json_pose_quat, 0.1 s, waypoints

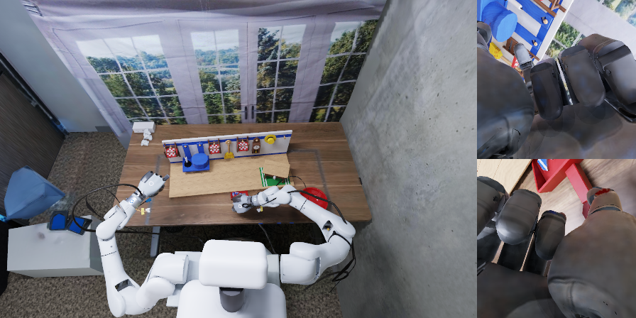R 423 -22 46, 60 7 -79, 10 -100 -2, 35, tips -58 -135 243, -54 -178 244, -21 -128 155, -1 -126 152, 16 -134 143. L 447 358 258, 63 11 -77, 74 -37 56, 30, tips -72 153 216, -71 191 216, -33 154 119, -11 157 116, 4 170 108. Camera -157 -15 1381, 55 0 -83, 1 -100 0
{"right": {"position": [0.423, -0.022, 0.046], "rotation": [0.024, -0.946, -0.043, -0.320], "gripper": 0.035, "thumb": [-0.058, -0.135, 0.243], "index": [-0.054, -0.178, 0.244], "middle": [-0.021, -0.128, 0.155], "ring": [-0.001, -0.126, 0.152], "little": [0.016, -0.134, 0.143]}, "left": {"position": [0.447, 0.358, 0.258], "rotation": [0.147, 0.767, 0.543, 0.309], "gripper": 0.030, "thumb": [-0.072, 0.153, 0.216], "index": [-0.071, 0.191, 0.216], "middle": [-0.033, 0.154, 0.119], "ring": [-0.011, 0.157, 0.116], "little": [0.004, 0.170, 0.108]}}

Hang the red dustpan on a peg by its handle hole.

{"right": {"position": [0.420, -0.024, 0.043], "rotation": [0.022, -0.947, -0.043, -0.317], "gripper": 0.037, "thumb": [-0.057, -0.136, 0.243], "index": [-0.054, -0.177, 0.244]}, "left": {"position": [0.448, 0.357, 0.258], "rotation": [0.145, 0.770, 0.542, 0.303], "gripper": 0.032, "thumb": [-0.072, 0.154, 0.216], "index": [-0.071, 0.190, 0.215]}}
